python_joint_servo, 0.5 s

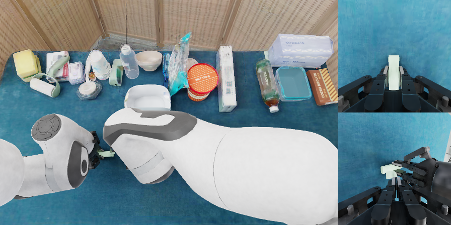R joints -2 29 48 -131 76 168 90, 379 193 94, -4 67 -74, -14 73 67, 2. L joints 21 11 -17 -161 -11 172 -131, 367 270 22, 1 -8 -100, 98 20 0, 16. Camera 237 9 835, 36 3 -93, 10 -99 1
right.servo_j([-0.034, 0.514, 0.846, -2.283, 1.333, 2.924, 1.573])
right.gripper.move(0.002)
left.servo_j([0.359, 0.199, -0.294, -2.804, -0.196, 3.001, -2.291])
left.gripper.move(0.016)

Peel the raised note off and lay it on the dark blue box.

right.servo_j([-0.097, 0.416, 0.853, -2.355, 1.330, 2.870, 1.590])
right.gripper.move(0.000)
left.servo_j([0.389, -0.030, -0.354, -2.818, -0.244, 2.787, -2.097])
left.gripper.move(0.000)
